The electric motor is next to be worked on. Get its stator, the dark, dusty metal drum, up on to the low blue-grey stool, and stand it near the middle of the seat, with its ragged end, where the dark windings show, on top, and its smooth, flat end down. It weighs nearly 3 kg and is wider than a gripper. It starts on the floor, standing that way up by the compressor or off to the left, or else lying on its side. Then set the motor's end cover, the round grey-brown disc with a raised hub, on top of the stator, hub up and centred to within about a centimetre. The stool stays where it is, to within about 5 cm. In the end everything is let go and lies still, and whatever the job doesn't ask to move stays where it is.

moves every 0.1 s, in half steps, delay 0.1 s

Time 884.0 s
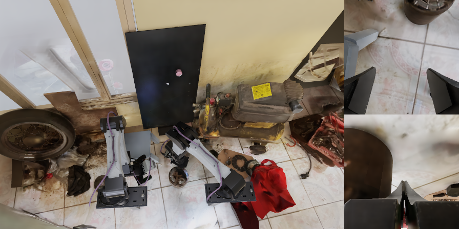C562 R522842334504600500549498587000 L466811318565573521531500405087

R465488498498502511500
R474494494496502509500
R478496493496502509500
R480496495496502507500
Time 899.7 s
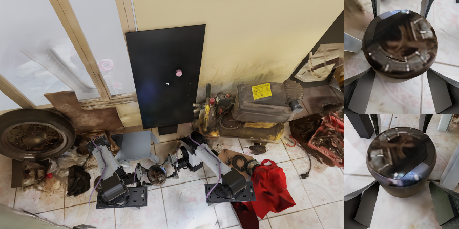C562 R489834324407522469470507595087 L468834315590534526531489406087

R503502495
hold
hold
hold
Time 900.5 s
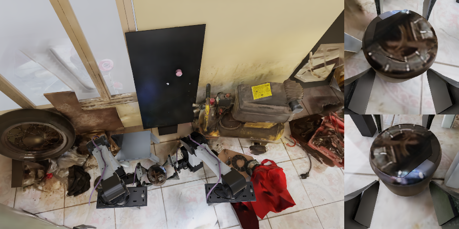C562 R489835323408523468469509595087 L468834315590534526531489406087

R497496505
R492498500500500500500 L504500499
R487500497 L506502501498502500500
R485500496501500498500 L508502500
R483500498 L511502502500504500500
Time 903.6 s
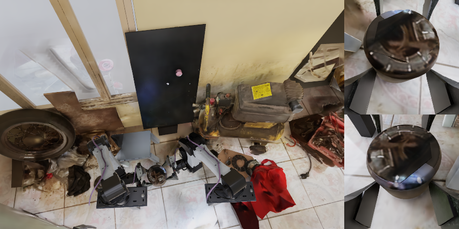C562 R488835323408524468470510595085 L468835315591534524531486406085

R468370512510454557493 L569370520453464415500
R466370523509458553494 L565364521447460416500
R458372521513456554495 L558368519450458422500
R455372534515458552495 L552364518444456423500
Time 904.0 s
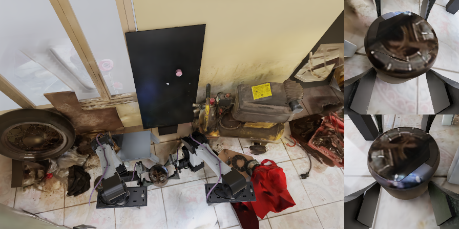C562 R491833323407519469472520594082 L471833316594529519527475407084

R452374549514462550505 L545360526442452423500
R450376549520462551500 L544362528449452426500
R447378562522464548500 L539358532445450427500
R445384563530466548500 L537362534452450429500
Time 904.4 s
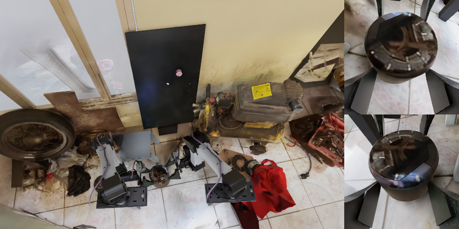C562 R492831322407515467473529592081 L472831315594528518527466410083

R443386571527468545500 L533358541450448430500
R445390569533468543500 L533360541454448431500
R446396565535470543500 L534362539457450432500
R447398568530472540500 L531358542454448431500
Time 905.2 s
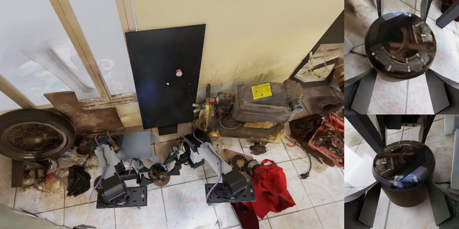C562 R490826326407507464469536588080 L470829317595525520529460413082

R448418558532478529500 L532358538453448433500
R448422556533478527500 L534360537455450435500
R450426555536480528500 L532362540458450436500
R451430553537482526500 L534364539458452438500
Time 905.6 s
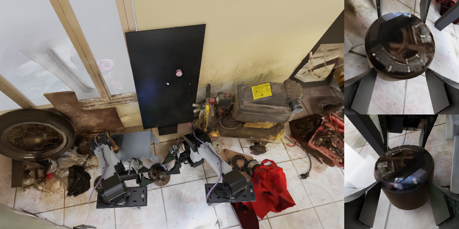C562 R490824327408504462466537586080 L470828316595524521529458414082

R443426563530482524500 L527358545454448437500
R445430561530484522500 L527358545454448437500
R446432558532484521500 L529360544456450437500
R449438553531488519500 L531360542458450436500
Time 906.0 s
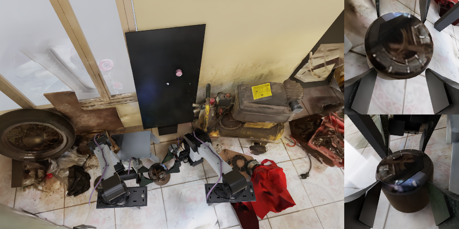C562 R489822329409502460463536586078 L470826317595521523531454417081

R500500500500500500500 L500500500500500500500
R500500500500500500500 L500500500500500500500
R512508505497506497514 L490518511513502509500
R512508505497506497500 L490516511513504509500
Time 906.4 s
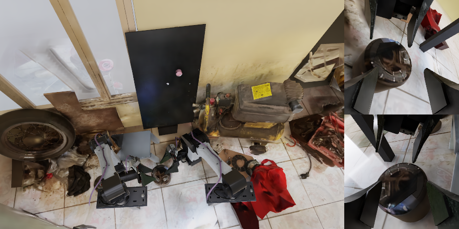C562 R487820327411501455458534584080 L474818317595511530530440426078

R510508508497508497496 L492518510513504509500
R509506512498508499491 L492518510513504509500
R507504513497506497493 L490516511513504509500
R508504508495506497500 L491518513513502509500
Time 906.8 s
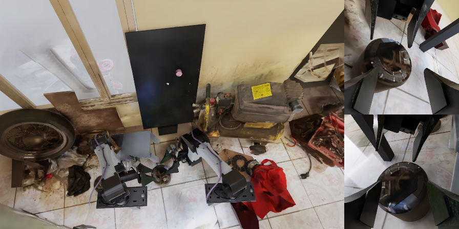C562 R487821327410501456459534585077 L474818317595511530530440426078

R509506510498506499500 L490516511513502509500
R506504509498506499500 L492516510512504507500
R503506505 L492516510513504509500
R502506500 L492516510513504509500
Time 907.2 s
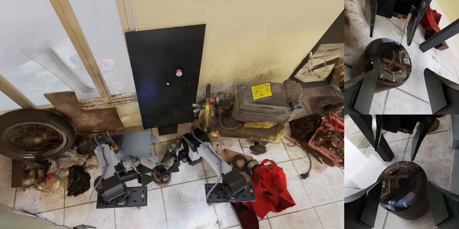C562 R488821328410501457460536585077 L474818317595510530530439426077

R501506498 L492516510513504509500
L492516510512504507500
L492516510512504507500
R497500505 L492516510512504507500
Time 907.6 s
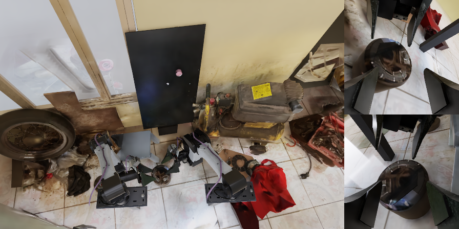C562 R488821327410501457461536584077 L474818317595511530530440426077

R497500505 L494514508510504508500
L494514508510504508500
L494514508510504508500
L492516510512504507500
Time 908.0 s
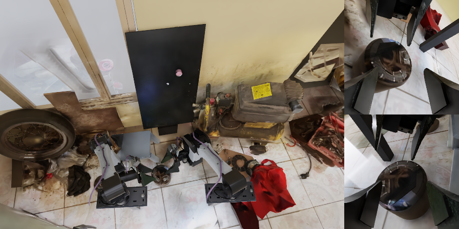C562 R488821328410501457460535585077 L474818317595511530530440426077

R514504499490506494510 L482520512517498512510
R526504498481510490510 L475526514522494515510
R541508490476514487506 L467534516529490520508
R545508483474516486500 L460542520537488524500
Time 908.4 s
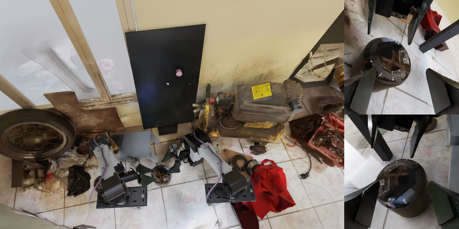C562 R491822328408501461465539585086 L472821316594514531534444424086

R542508478476516487500 L468528520534486521500
R536504479483516488500 L472522521534486521500
R529504483487514489500 L476520520536488522500
R528506481489514488500 L479516517536490522500
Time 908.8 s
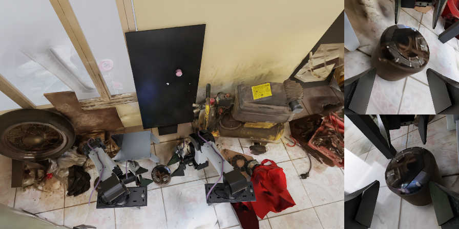C562 R497823324405503469474549583086 L468826316591520537542458420086

R520506487493512489500 L480520519539494526500
R515506492498512490500 L486520518542500527500
R507510496501512487500 L493522514542506529500
R503514497504510485500 L497522511542508531500
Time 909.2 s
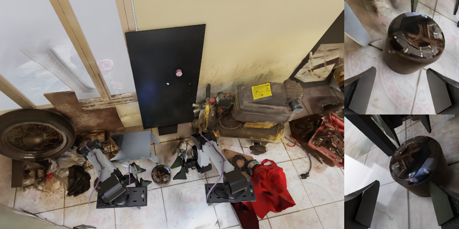C562 R501826321403508476484555582086 L465833317587530540547480414086

R498524499512510481500 L500520510543514533500
R494530499515508478500 L506520509545518532500
R490536500519508475500 L509518512545524532500
R487538497520506473500 L510516514544524530500
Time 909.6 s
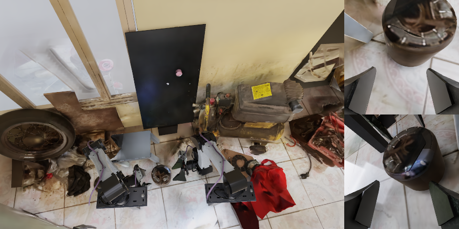C562 R502829321403518483494551586086 L465838316584539538541499409086

R491528498515504478500 L508504517536518520500
R492526502516502480500 L510498516533516517500
R495524503516500480500 L510492516532514513500
R494522501514498482500 L513490513529516509500
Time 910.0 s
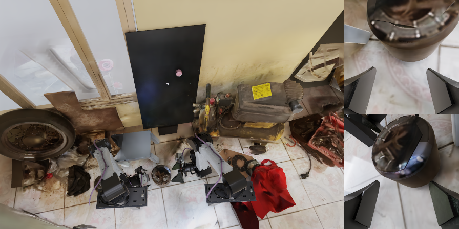C562 R500835321405530488503544590086 L465842316581548534528519406086

R495516497510498483500 L515488511524512505500
R494514499511498485500 L515486511524512505500
R494514499511498485500 L519484510524514505500
R490514500513496485500 L522484507523516503500
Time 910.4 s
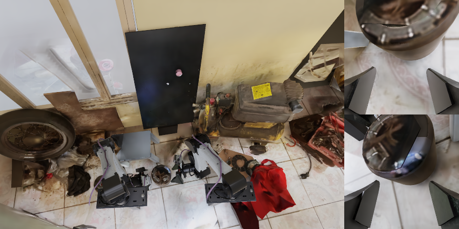C562 R500838320408538491507538592086 L466844317579552532520529406086

R492512500511496485500 L520484507521514501500
R494506499508496490500 L516482508516508496500
R496502501504496493500 L514480509513506493500
R496498501501496496500 L514478507508504490500
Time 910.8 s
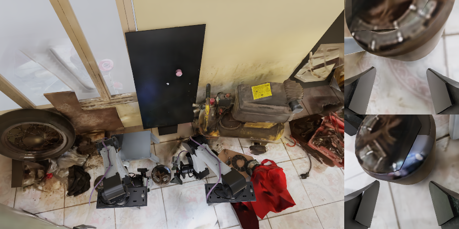C562 R500840321410543493509533594086 L467845317578554532513535407086

R496496499499494496500 L515478504508504490500
R495494497500494498500 L515476504507504488500
R493494498500494498500 L515478504507502488500
R492492502 L512480507506502490500
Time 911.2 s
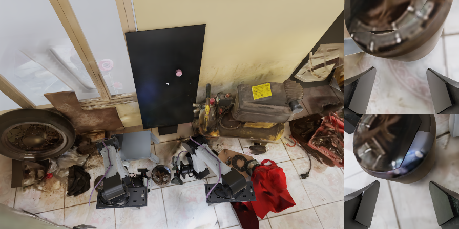C562 R500841319410544492509534594086 L467844316579553531513535407086

R491490506 L508482508506502492500
R491490513 L504488509505502495500
R492492510 L499492513
R495496503 L497496513
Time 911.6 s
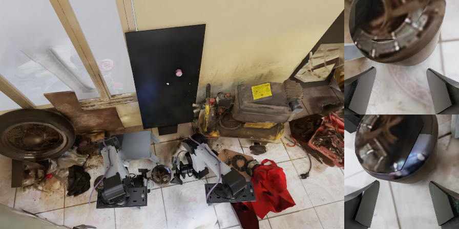C562 R499840321411544491507533594086 L469842316581550531513536408086

L495498512
R501500496 L495500512
L494500510
L496500507
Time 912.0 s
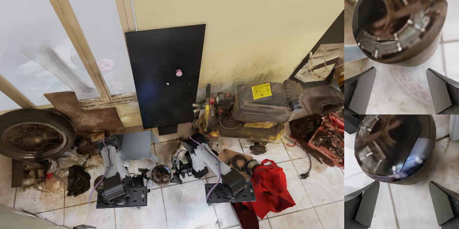C562 R499840321411544491507533594086 L469842317581549532513537408086

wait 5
L501502498
L500502498
hold
hold
hold
R499504496500502500500 L504504499500502500500
R496506493500506500500 L508504500500506500500
R494508491501506498500 L511506502500510500500
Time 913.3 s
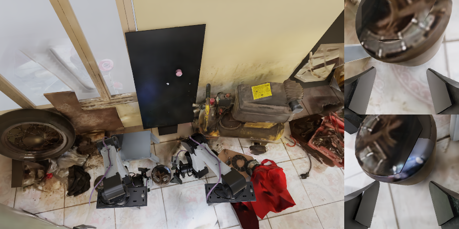C562 R499840320411544491507534594086 L469842317581549531512537408086

R492512492503508497500 L511508503500510500500
R496518491504510493500 L510508508502510500500
R500522492504510491500 L510508508502512500500
R501522496503510489500 L510506508502512500500
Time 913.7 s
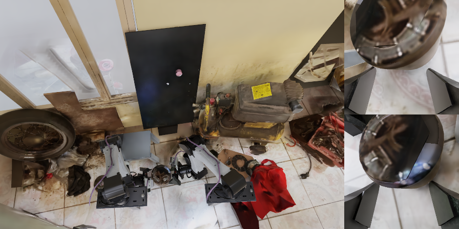C562 R497840318411545490507535593086 L471843317583549526507537407086

R500520500505512488500 L512506507504512499500
R502518501506510490500 L508502508504508499500
R503514503507510494500 L504502509504506499500
R505512503505508497500 L502500508
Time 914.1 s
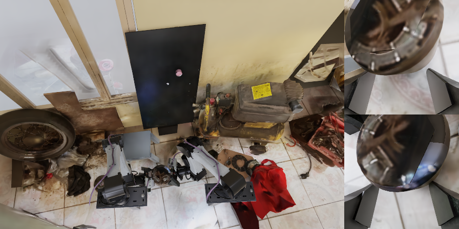C562 R496841317413548492510534593086 L472843317584549522504536407086

R505510503505508497500 L500500510
R507510502505506497500 L498500511506502501500
R507510502505506497500 L499500513506502501500
R506508501504504499500 L500500510
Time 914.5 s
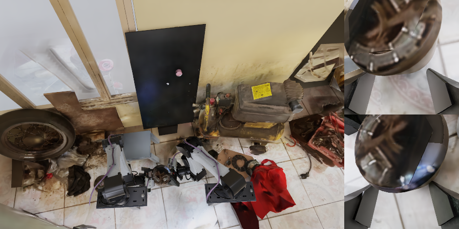C562 R496842318413549494512533593086 L472844317584549522503536407086

R504506501 L500498508
R499502504 L499498506
R497500505 L499498506
R497498505 L501498504
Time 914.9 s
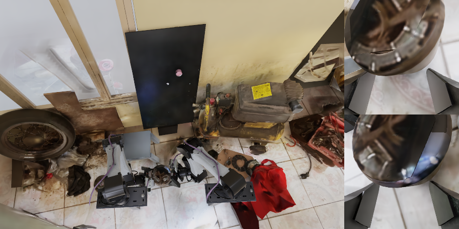C562 R498843317413550495513533593086 L472844318584549522502537407086

hold
hold
hold
hold
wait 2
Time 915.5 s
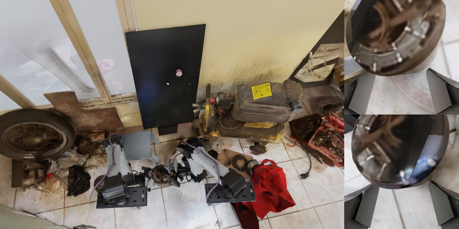C562 R497843317413549495513533594086 L472843318584549522502538408086

hold
hold
hold
hold
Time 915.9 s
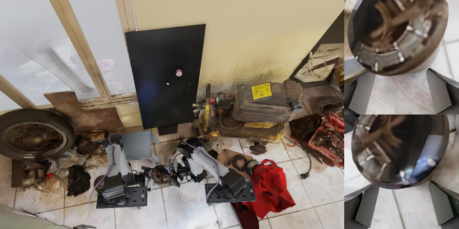C562 R497843317413549495513533594086 L472843319584549523502539408086

L501500496
R490490500501498504500 L509490496500500492500
R482482500500496510500 L517480496500502484500
R473474500501492514500 L522472497503502479500
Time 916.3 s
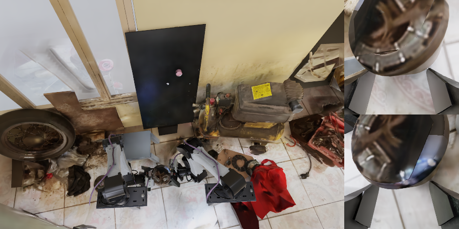C562 R497842318413549495513533594086 L473842319585547523503539408086

R467470498502488516500 L526470496505504478500
R472474494501490514500 L524472496503504479500
R475478498501490512500 L524472496503502479500
R475478498501490512500 L524472496503502479500
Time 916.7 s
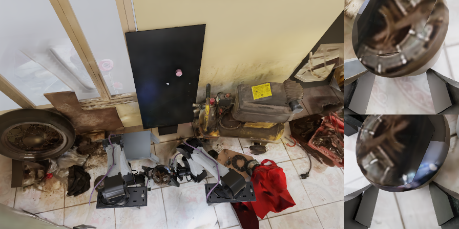C562 R496842317412547495512533594086 L473842319586546523503540408087

R477478497501490512500 L524472496503504479500
R475478498501490512500 L524472496503504479500
R477478497501490512500 L524472496503504479500
R477480497503490512500 L524472496503502479500
R477480497503490512500 L524472496503502479500
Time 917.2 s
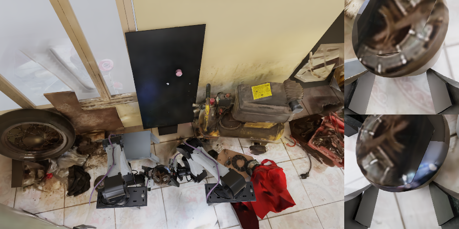C562 R496841317412547495513534593087 L473842319586546523503540408087

R477480497503490512500 L524472496503504479500
R477480497502490510500 L524472496503504479500
R477480497503490512500 L524472496503502479500
R477480497503490512500 L524472496503502479500
R477480497503490512500 L524472496503502479500
R454458507501480522500 L535452492502502465496
R432438516502470533500 L548432486500502449500
R425424514500464541489 L555412489498500433490
R422412509499458548489 L562390493497496418491
R434406499490454552490 L556390503490490416494
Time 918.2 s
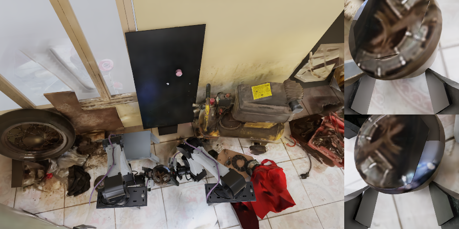C562 R495841319411545494511534593085 L474842317586545521503537407082

R437400497483452556491 L555388505483486412495
R442396498470452557491 L553386506474482408495
R446396499461452553491 L550384504469478407505
R447398501454452548490 L549384500463478408500
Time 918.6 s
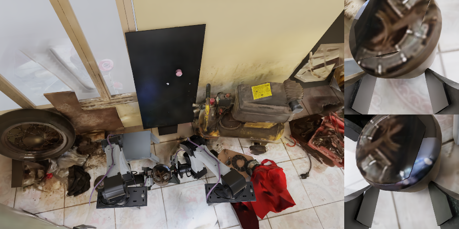C562 R496840321408537488506543590083 L474841318589540522510529405080

R448400504451454545490 L551384498461476409500
R449402510450458539490 L551388492456476410500
R448406517448462533490 L553392483450476413500
R451408518447466527504 L556394478449480416500
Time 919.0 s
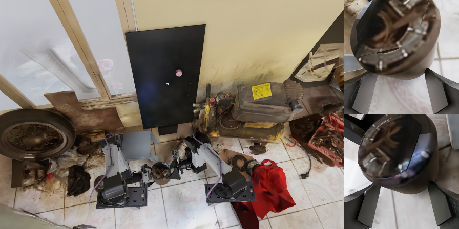C562 R496838325406529482500553585082 L474840319591535523518517403080

R452408522444470524500 L558398476445482419500
R456406521442472522490 L559398473441484420500
R460404520439474521490 L561400471440484422500
R464396505440470523504 L561400465437484425500
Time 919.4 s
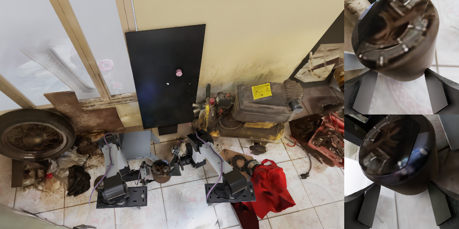C562 R496836328405522478498567575081 L474838322593529522523500403080

R500500500500500500500 L500500500500500500500
R500500500500500500500 L500500500500500500500
R496496509 L507490496496498493500
R497496513 L507490496496498493500
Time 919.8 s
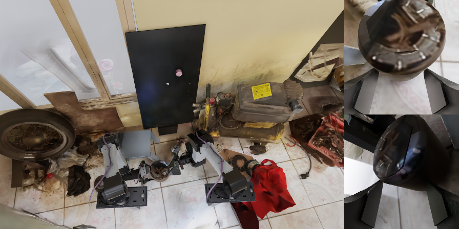C562 R495836328405520476496568573075 L471840322591534522523503403077

R502500508 L507490496496498493500
R502500508 L507490496496498493500
R506498509498502499514 L502490493496498493514
R511498510498502499512 L496490493496498493511
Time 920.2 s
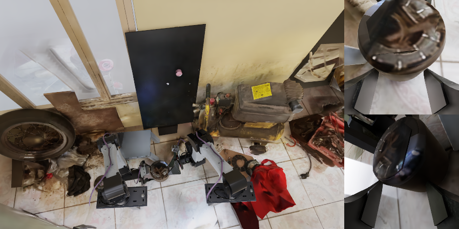C562 R495836328405520476496568573079 L472840323591534523523503403080

R512500507497504497507 L496492491496500493508
R514502507495504497500 L489496490
R518502508495504495500 L487498487
R518502508495504495500 L489498482
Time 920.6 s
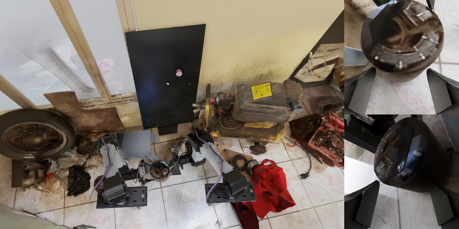C562 R495835328405519476494567574086 L471839323592531523523503403087

R518502508495504495500 L492500483
R514500507492504494500 L494502483
R512500507492504494500 L494502485
R510498508492504494500 L494502485494502499500
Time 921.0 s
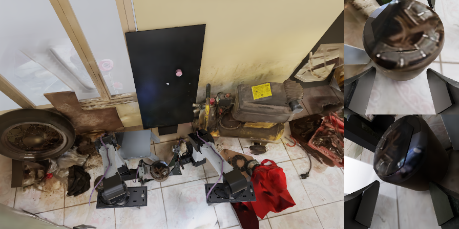C562 R496836328405519475494566575086 L470838323592531524524503403087

R511498510493504496500 L496504484494502501500
R509498510493504496500 L497504486
R504498507495504497500 L500504490
R502500500495502497500 L500502492
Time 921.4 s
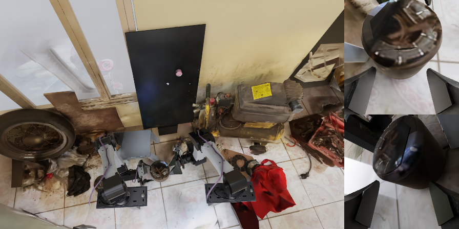C562 R497836330405520477496567574086 L470838322592532523524501403087

L499502496
hold
hold
hold
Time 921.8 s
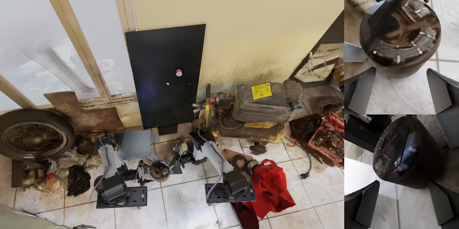C562 R497836330405520477496568573086 L470839321592532522523501403087

hold
R507504494507502494500 L500502500507500504500
R512508491516504490500 L498504500517502510500
R518512488523504486500 L497508503524502515500
R517518492531504484500 L494510510531502519500
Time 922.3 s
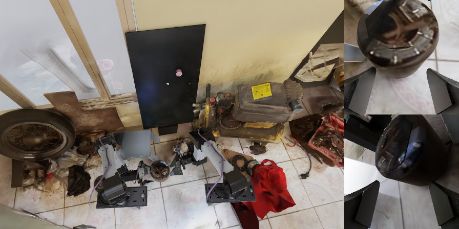C562 R499835327405523477499569572086 L470839320592533522523502403087

R515520501537504485500 L490512519536502522500
R514518507542504486500 L489512521539502524500
R513518511546504487500 L489514521537502524500
R513516509546504487500 L491514521536502522500
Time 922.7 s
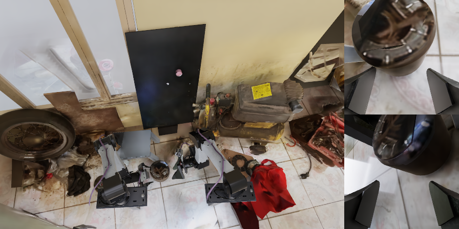C562 R503838323407534483508561579086 L469840320588538527521519404087

R511516510546504487500 L500510516527502516500
R510516508546504487500 L508508508517502510500
R510516508546502487500 L518506500507500504500
R514516505546502485500 L521506495
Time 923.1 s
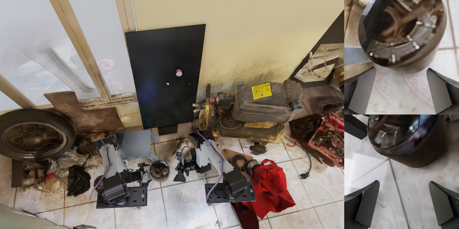C562 R505839322410542489513551585086 L469841324586541530517531407087

R511514503536502489500 L523502486498498499500
R507510504527502493500 L524498480495498495500
R504510507520500497500 L523496478496500493500
R504510499516500498500 L525496475496502491500
